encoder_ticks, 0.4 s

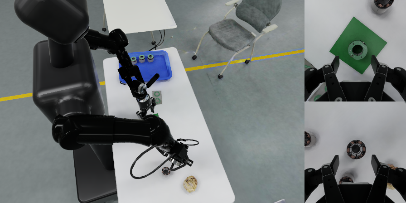R joints 82 -14 -77 61 -50 -9 21, 395 -261 108, 27 23 -94, 67 -74 1, 68. L joints -54 0 6 -71 -90 42 -27, 300 32 67, 15 -20 -97, -80 -60 0, 69. Camera 169 -536 1146, 14 52 -84, 97 -25 0
2978,1894,1177,2739,1476,1940,2283,68,1433,2046,2116,1243,1024,2528,1738,69

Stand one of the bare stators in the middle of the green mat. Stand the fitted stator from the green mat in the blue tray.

2858,1945,1203,2538,1502,2001,2335,64,1439,1946,2194,1424,1045,2456,1842,64
